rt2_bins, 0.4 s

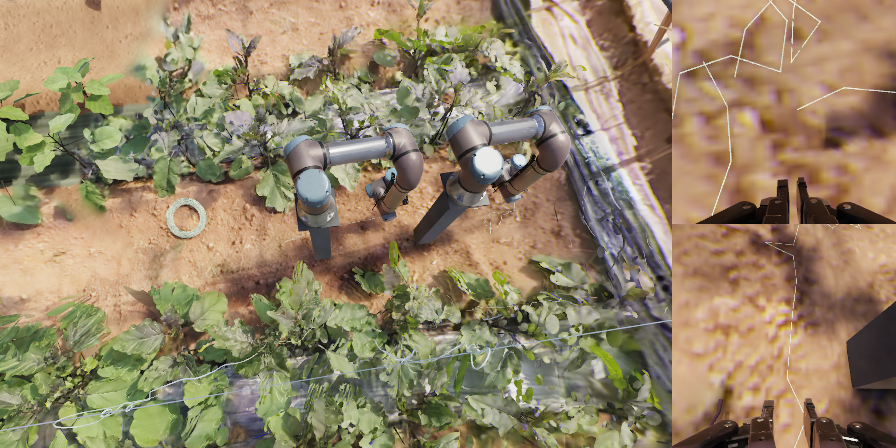R -190 207 254, 10 37 -92, 99 -1 11, 27. L -225 761 195, 0 3 -100, -13 -99 -2, 9. Camera 475 -292 2102, -30 4 -95, 14 99 0

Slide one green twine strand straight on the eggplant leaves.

0 128 128 128 128 128 128 179 122 120 124 124 128 29 228
